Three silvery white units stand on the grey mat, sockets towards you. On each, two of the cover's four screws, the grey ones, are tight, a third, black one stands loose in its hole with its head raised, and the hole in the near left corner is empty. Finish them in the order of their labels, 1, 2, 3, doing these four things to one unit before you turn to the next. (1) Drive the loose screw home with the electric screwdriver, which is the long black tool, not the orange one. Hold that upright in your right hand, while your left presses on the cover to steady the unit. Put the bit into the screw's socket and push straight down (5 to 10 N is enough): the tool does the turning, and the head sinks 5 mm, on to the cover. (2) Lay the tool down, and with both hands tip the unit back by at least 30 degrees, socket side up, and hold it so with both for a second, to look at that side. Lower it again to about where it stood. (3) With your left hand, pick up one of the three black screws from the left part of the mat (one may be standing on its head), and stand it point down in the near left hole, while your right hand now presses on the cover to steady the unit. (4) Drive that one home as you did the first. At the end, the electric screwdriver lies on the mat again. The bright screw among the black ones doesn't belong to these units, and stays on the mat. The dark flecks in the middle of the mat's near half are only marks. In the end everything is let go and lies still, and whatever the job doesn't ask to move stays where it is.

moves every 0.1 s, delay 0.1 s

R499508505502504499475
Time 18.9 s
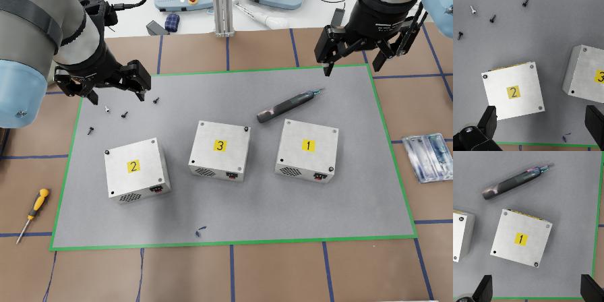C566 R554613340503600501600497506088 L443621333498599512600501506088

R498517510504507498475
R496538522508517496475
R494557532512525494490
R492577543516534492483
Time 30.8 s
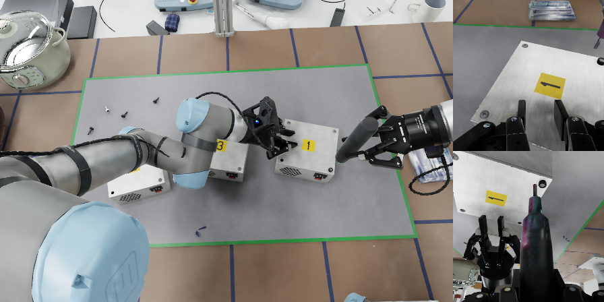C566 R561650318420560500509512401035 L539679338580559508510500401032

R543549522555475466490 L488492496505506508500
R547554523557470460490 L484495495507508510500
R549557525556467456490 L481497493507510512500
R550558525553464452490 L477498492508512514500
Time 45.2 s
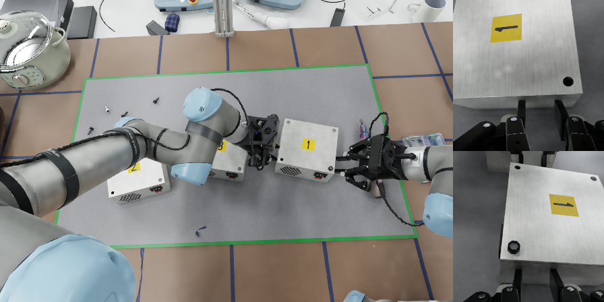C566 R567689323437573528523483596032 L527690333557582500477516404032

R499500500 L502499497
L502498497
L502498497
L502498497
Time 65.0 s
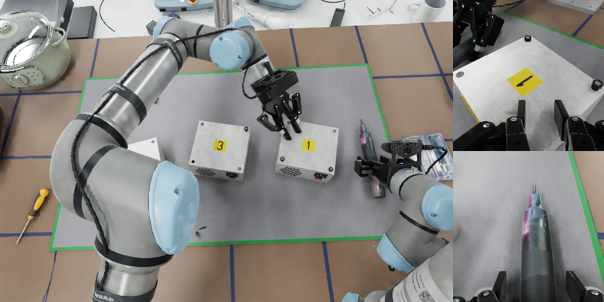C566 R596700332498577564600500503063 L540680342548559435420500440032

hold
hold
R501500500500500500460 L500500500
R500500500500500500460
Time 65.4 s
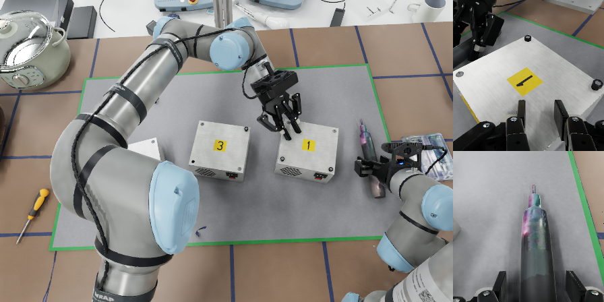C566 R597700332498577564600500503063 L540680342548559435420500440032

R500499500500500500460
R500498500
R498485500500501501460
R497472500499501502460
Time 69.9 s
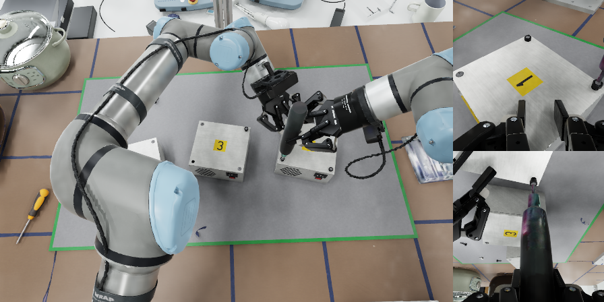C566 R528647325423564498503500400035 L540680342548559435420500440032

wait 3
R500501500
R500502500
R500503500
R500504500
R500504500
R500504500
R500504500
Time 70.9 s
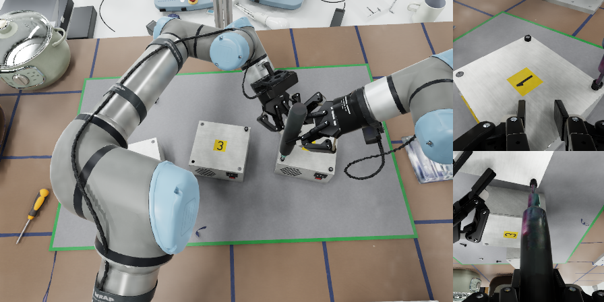C566 R528648325423564498503500400035 L540680342548559435420500440032

R500504500
R500504500
R500504500
R500505500
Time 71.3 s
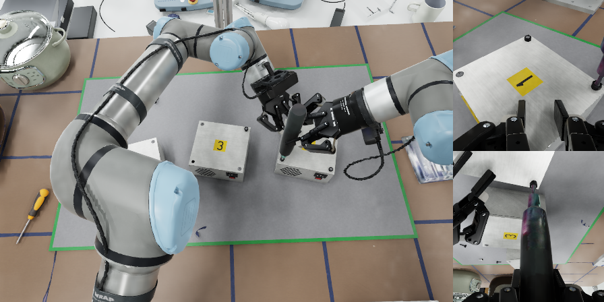C566 R528648325423564498503500400035 L540680342548559435420500440032

R500504500
R500503500
R500502500
R500500500
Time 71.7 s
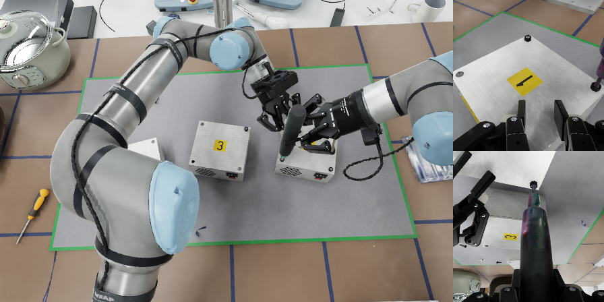C566 R528649325423564498503500400035 L540680342548559435420500440032

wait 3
L498492500
L496484499500499500500
R500497500 L480478495500493500500
R500494500 L465473492500487500500
R494483500 L440471488501477499500
R487471501 L420470483501470499500
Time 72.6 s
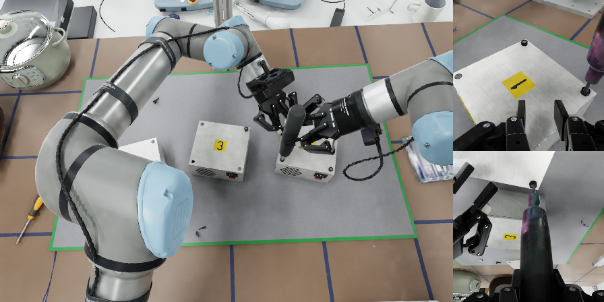C566 R528648325423564497503500400035 L534676340552559438424499435032

R465465503 L404471478501463499500
R444462504 L393473475500460500500
R421462505 L387478472500457500500
R405462506 L384482471500456500500
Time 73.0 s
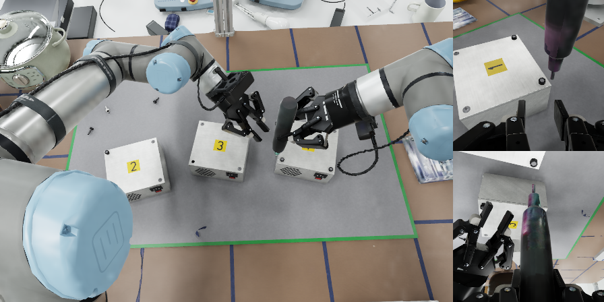C566 R519641325423564497503499400035 L511669336568559457447500415032

R393467506 L382488471500456500500
R386471506 L382492471500456499500
R381477506 L381496471500455499500
R379482506 L381500472501455499500
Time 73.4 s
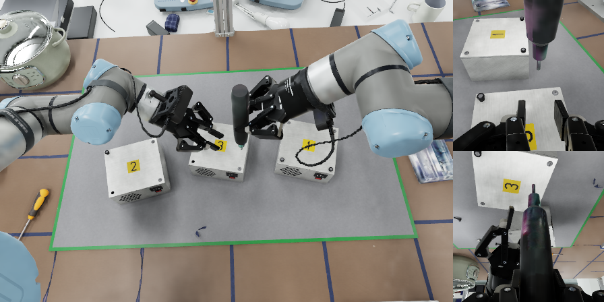C566 R494633327424564497503500400035 L482667329579559484481500402032

R377489506 L381504472501455500500
R377493506 L381507472501455500500
R376498506 L383510473500456500500
R376502506 L385513473500457500500
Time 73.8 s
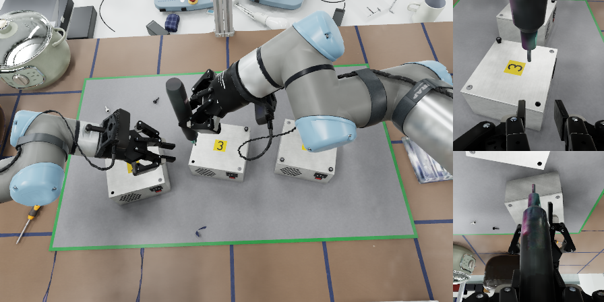C566 R468631329424564497503500400035 L457667324580559511514500401032

R376506506 L396514476500461500500
R377509506 L406514478500465500500
R383512506 L429519483500473500500
R389514506 L447524488500480500500
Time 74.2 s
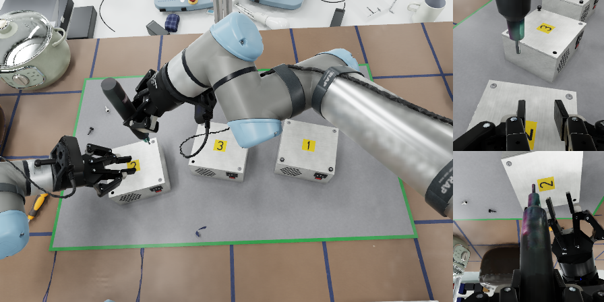C566 R439632330424564497503500400035 L431671318572559537545500411032

R406516505 L467522493500488500500
R421518504 L481519496500493500500
R445521502 L490512498500496500500
R464524502 L495507499
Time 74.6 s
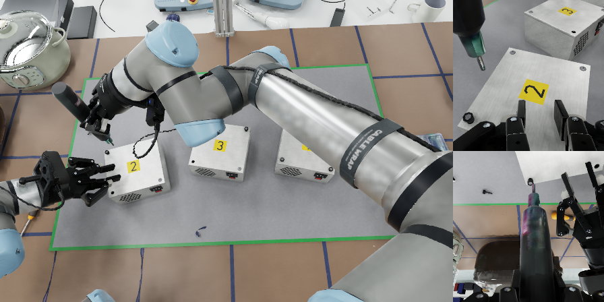C566 R413637332423564497503500400035 L421676315567559546557500418032

R480519501 L497503500
R489513501 L499501500
R495507501
R497502501
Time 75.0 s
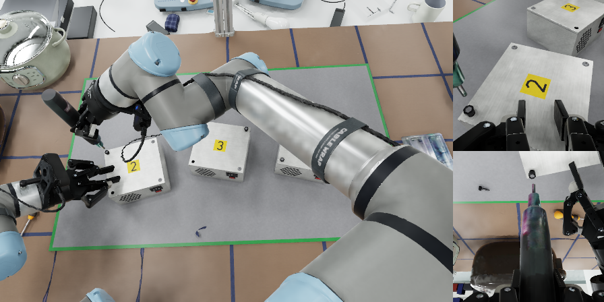C566 R408641332423564497503500400035 L420677315566559546557500418032

hold
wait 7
R500505499 L500503500
R500509499 L500506500
R500513499 L500508500
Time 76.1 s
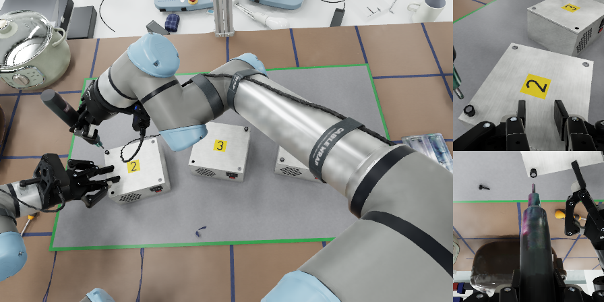C566 R408641332423564498503500400035 L420677315566559547558500418032

R500516499 L500510500
R500515499 L500510500
R500514499 L500509500
R500511499 L500507500
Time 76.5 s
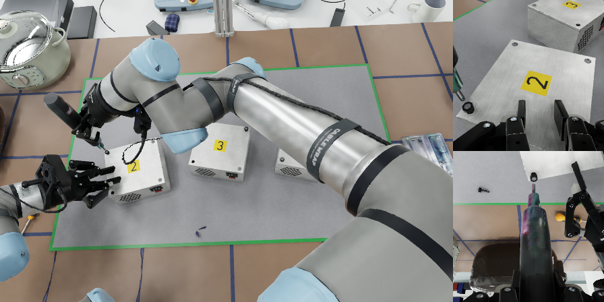C566 R408644332423564498503500400035 L420679315566559547558500418032

R500508499 L500505500
R500505499 L500503500
R500504499 L500502500
R500502499
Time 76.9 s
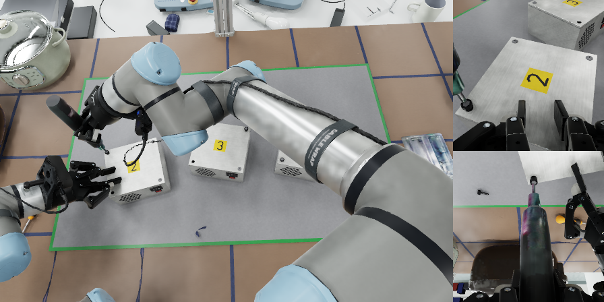C566 R408646332423564498503500400035 L420680315566559547558500418032

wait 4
R500500501
R500501501
R500502501
R500503501
R500503501
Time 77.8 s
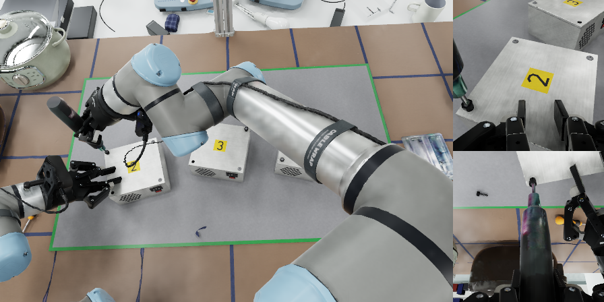C566 R408647332423564497503500400035 L420680316566559547558500418032

R500503501
R500503501
R500504500
R501504500
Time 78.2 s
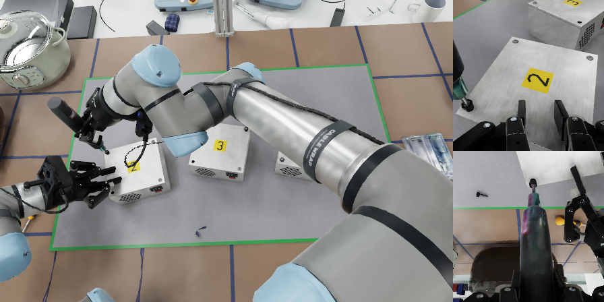C566 R407647332423564497503500400035 L420680316566559547558500418032

R501505500
R501506500
R500505500
R500504501
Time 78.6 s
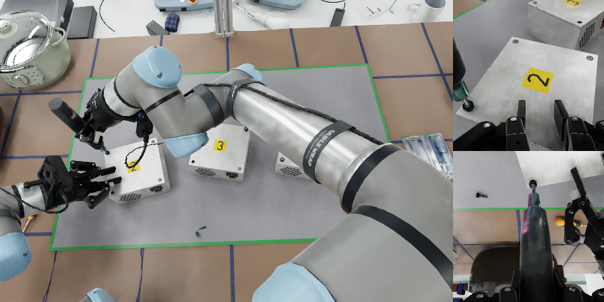C566 R408648332423564498503500400035 L420680316566559547558500418032

R500503501
R500502501
R500502501
R501502500
R501502500
R500500500
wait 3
R501492501 L501499499
R502483501500500499490 L501498499
R514480509502498494490 L500495499
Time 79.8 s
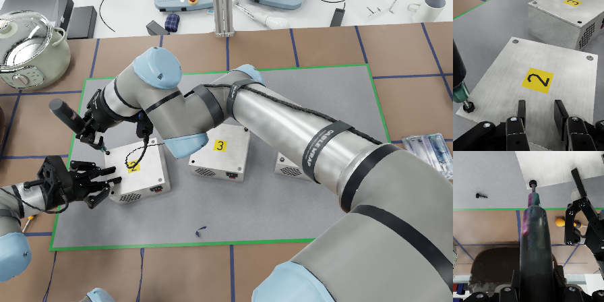C566 R408649332424564497503500400035 L420680316566559547558500418032

R525476516504497489490 L500492499
R548480531508494478490 L499490499501501501500
R568487542510491469490 L498489499
R585492552512489461490 L496490499501503503500
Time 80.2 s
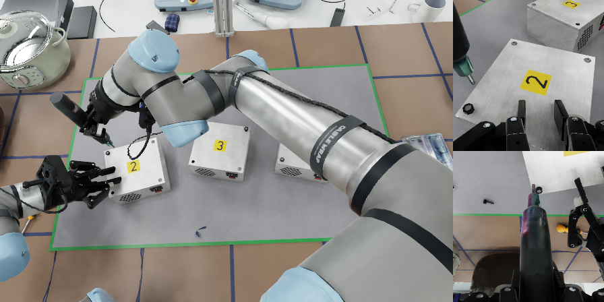C566 R415645336432573498506503400035 L420679315566559546557500418032

R598494559514487456490 L494491498501504503500
R605495562514486453490 L492494497501506505500
R609495564515486451490 L491496496502507506500
R610503565514486450490 L489499494502508507500
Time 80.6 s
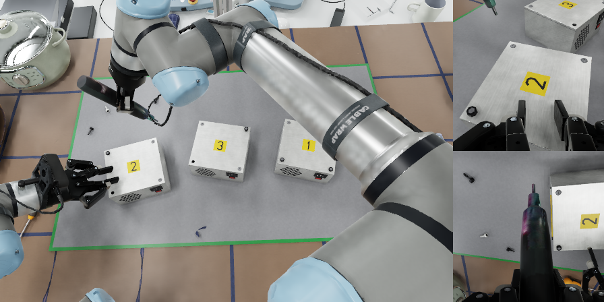C566 R434644349459591501517509402035 L419677315566560545555502416032

R610507566514486450490 L488500493502510508500
R606522564514486452490 L486502492502511509500
R601536562513487454490 L484502492503512510500
R592554557512488458490 L484503492503512510500
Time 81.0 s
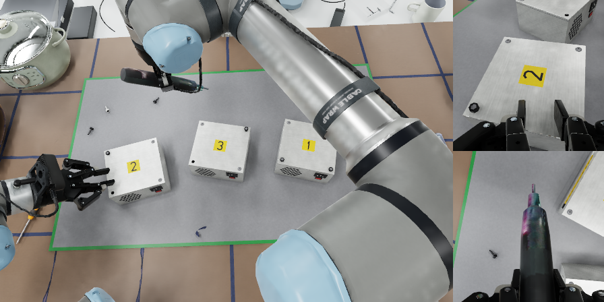C566 R463648366503599512534510407035 L416678313566564540547507412032

R584569553512489461490 L484503492503512510500
R575581548511490465490 L485502492503511509500
R569591544510491468490 L486502492502511509500
R563593539509492471490 L488501493502510508500
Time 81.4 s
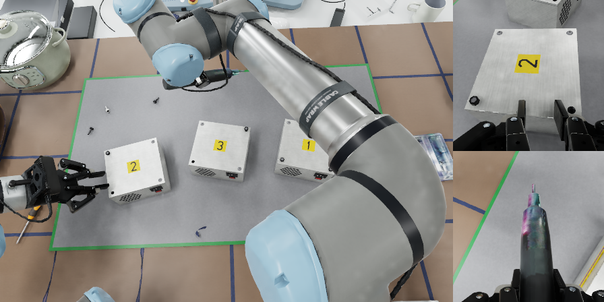C566 R483665379532592523546506411035 L413678311564568535537513408032

R559594536508493473490 L489501494502509507500
R548586529506495479490 L490501495502507506500
R538578523505496483490 L491501496502506505500
R525562515503497489490 L493501497501505504500
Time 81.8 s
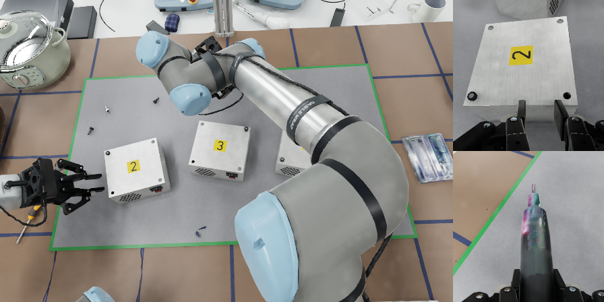C566 R495685387548583530551502414035 L411679309563571532530516406032

R516549509502498493490 L494500498501504504500
R509533505501499497490 L496500499501503503500
R505520502 L497499499
R503511501 L498499500
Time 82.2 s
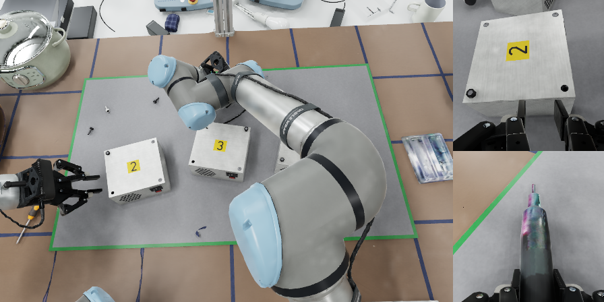C566 R499697389553578533553500415035 L409679309562573531526517405032

R502505501
R501502501
hold
hold
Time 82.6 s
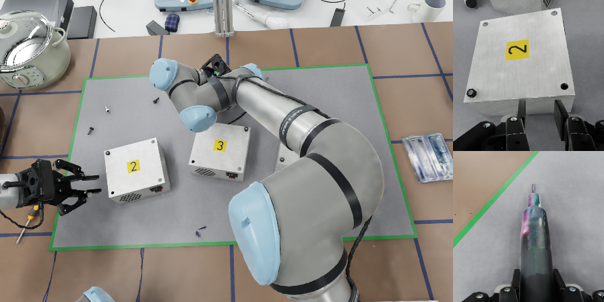C566 R500699390553578533553500415035 L409679309561573530525518405032

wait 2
R501497500500500500520
R500494500500500500520
R498478497499497500520
R497462495497495500520
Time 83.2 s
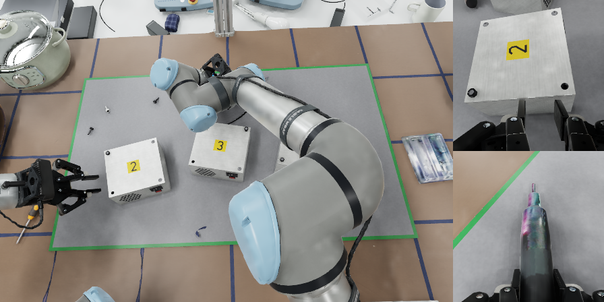C566 R500699390553578533553500415035 L409679309561573530525518405032

R489442484491482501520
R481430472484470503506
R472419458477454504500
R464412448472443505500
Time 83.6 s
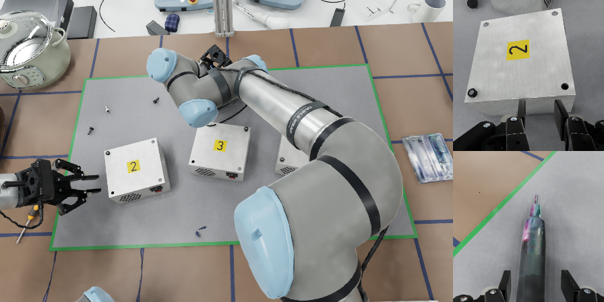C566 R498688387548581534563495422055 L409679309561573530526518405032

R459416439470434506500
R456421434470428507500
R453438429474424508500
R452453426477421509500
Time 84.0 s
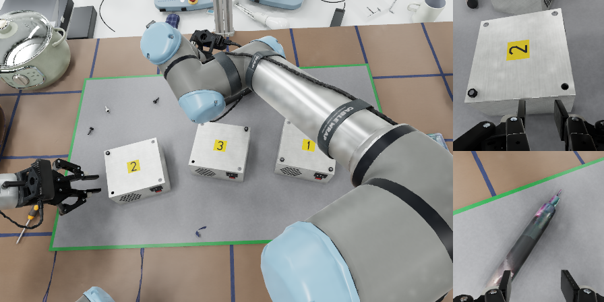C566 R489669374527591531593484466054 L409679309561573530526518405032

R450469424483420510500
R449481423488419512500
R449489423494418513500
R449493422499418515500
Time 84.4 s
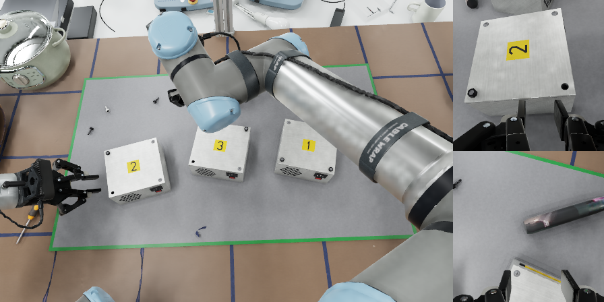C566 R476660354497597522591494541054 L409679309561573530526518405032

R450500424505419517500
R451506426509419519500
R456521433514422520500
R460534439517425521500
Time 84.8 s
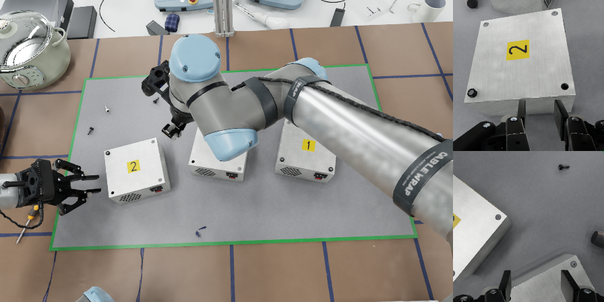C566 R464661336470594514545502589054 L409679309561573530526518405032

R468543450518433521500
R474548458518441520500
R481544469515454516500
R486539477512465513500
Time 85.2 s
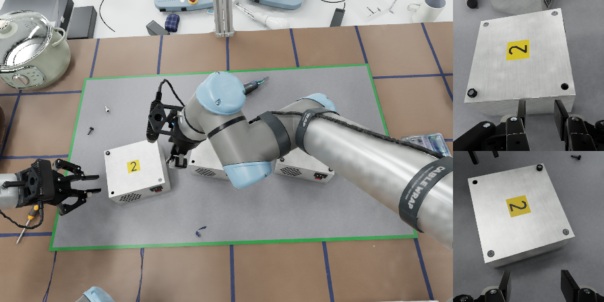C566 R456672324449586504492491599054 L409679309561573530526518405032

R491526485508478509500
R495516491505487506500
R497509495503493503500
R499504497501497502500
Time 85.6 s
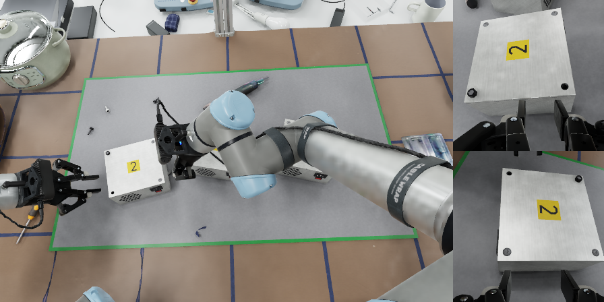C566 R454678321443582500476483596054 L409679309561573530526518405032

R499502498
hold
hold
hold
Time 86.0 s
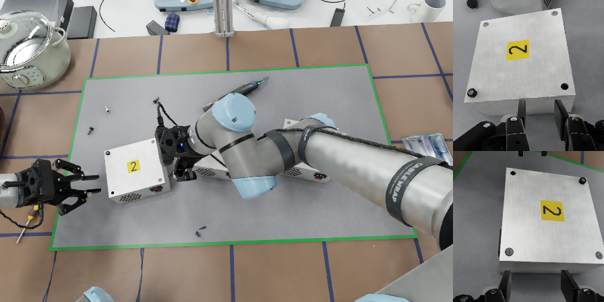C566 R454678321442581499474482595054 L409679309561573530525518405032

hold
hold
R500509500500500499478 L500510500499500500500
R500519501500500499478 L500519499
R497530500500500499478 L503531500
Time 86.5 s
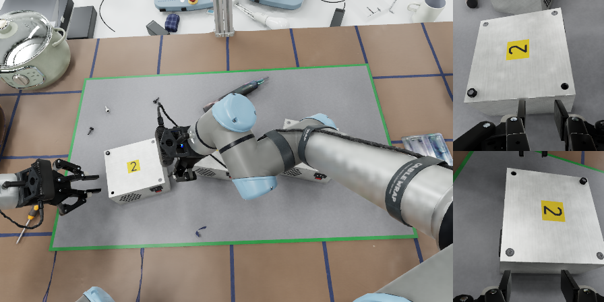C566 R454679321442581499474483595054 L409680309561573530525518405032

R495538499 L505539500
R491532498500499500485 L509533502
R489524497 L511524503
R491515497 L510514502
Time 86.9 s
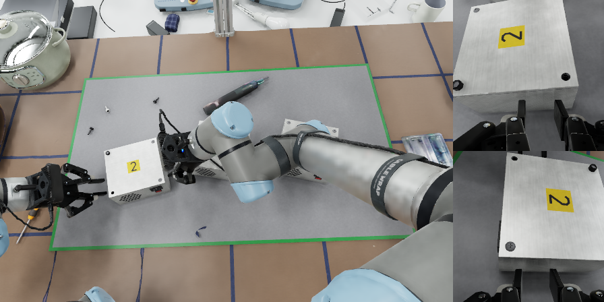C566 R453687321442582499474483595032 L410687309561573530525518405032

R493507498 L507507502
R495503499 L505504501
R497501500 L503502501
R498500500
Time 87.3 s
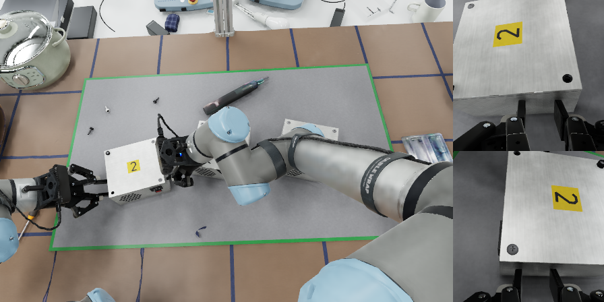C566 R452689320442582498474483595032 L412690309561573530525517405032

hold
hold
hold
R498495502497500499500 L501496501497499498500
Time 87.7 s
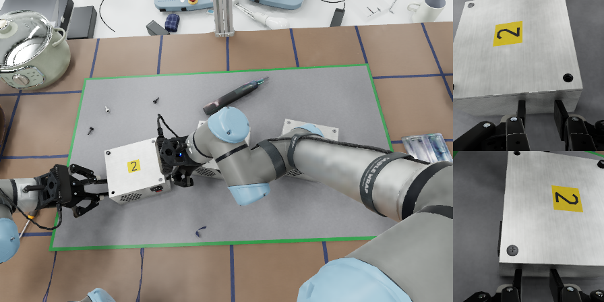C566 R452690320442582499474483595032 L412690310561574530526518405032

R497492503493500498500 L500493502493499497500
R496485507485500496500 L499486507485500495500
R495478511478500494500 L498480511478500493500
R494474515473500493500 L497476516473500492500
R493472518470500492500 L497475518469500491500
